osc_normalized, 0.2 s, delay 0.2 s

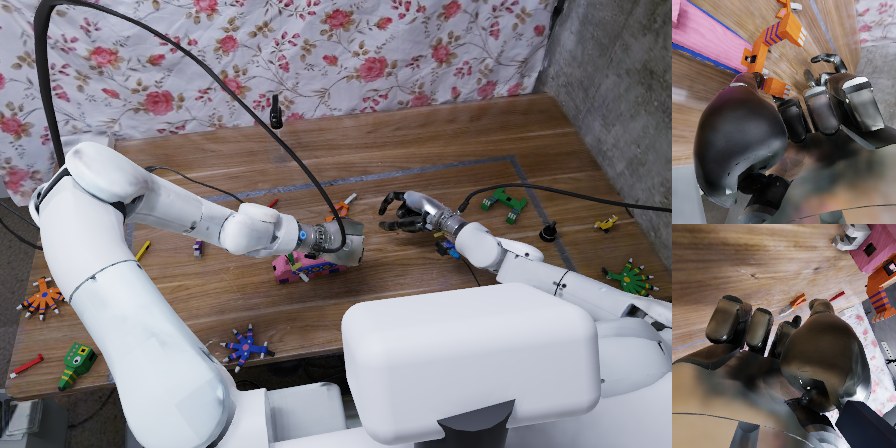R 596 -107 76, 19 82 -53, -97 24 2, 23, tips 2 -155 237, 3 -186 238, 9 -149 145, 31 -152 139, 49 -153 126. L 500 12 103, 58 -1 -81, 3 -100 3, 10, tips -29 161 222, -29 181 220, -17 158 128, 3 162 122, 21 171 111. Camera -174 120 1060, 61 -9 -78, -15 -99 0

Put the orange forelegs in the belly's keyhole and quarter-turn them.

[0.000, 0.000, 0.000, 0.000, 0.000, 0.000, 0.53, 0.000, 0.000, 0.000, 0.000, 0.000, 0.000, 0.000, 0.000, 0.000, 0.000, 0.000, 0.000, 0.000, 0.000, 0.000, 0.001, 0.006, -0.006, 0.000, 0.012, 0.001, 0.50, -0.013, -0.028, 0.015, -0.007, 0.022, 0.009, 0.000, 0.000, 0.000, 0.000, 0.000, 0.000, 0.000, 0.000, 0.000]
